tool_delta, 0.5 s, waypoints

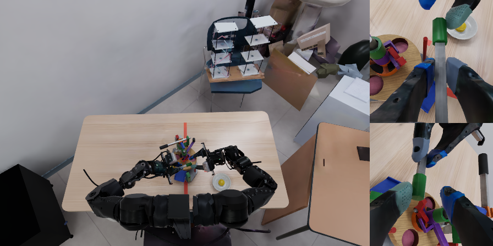R 10 1013 389, -93 36 -7, -30 -64 71, 32. L -41 1027 373, 82 53 23, 32 -8 -94, 9. Camera 1224, -2 86 52, 100 2 0

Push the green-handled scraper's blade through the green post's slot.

R500498513500500500501 L500499500500500500491
